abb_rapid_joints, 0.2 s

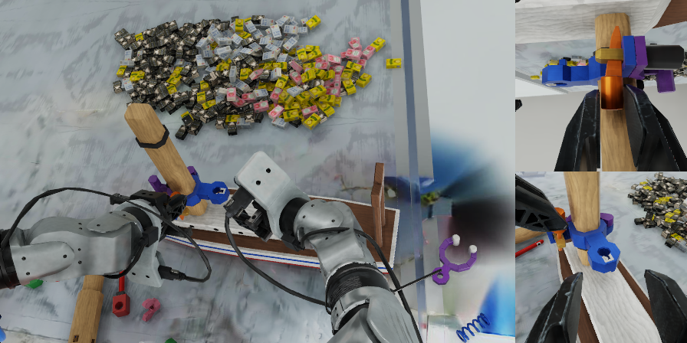R joints -39 -14 35 51 23 -16 36, 354 7 124, 48 81 -33, 86 -51 0, 43. L joints -53 50 -75 -7 90 -10 -52, 343 97 128, 73 -6 -68, 13 99 5, 14. Camera 0 -198 717, 53 25 -81, 14 -97 -21
T_ROB_R: MoveAbsJ [-39.2,-14.2,35.1,50.9,23.0,-15.7,35.6], vmax, fine, tool0;
T_ROB_R: g_MoveTo 43.2;
T_ROB_L: MoveAbsJ [-52.6,50.1,-74.9,-7.0,89.9,-10.5,-51.8], vmax, fine, tool0;
T_ROB_L: g_MoveTo 14.3;

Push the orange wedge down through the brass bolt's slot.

T_ROB_R: g_MoveTo 44.2;
T_ROB_L: MoveAbsJ [-53.0,50.0,-74.7,-6.8,89.6,-10.8,-51.6], vmax, fine, tool0;
T_ROB_L: g_MoveTo 0.0;
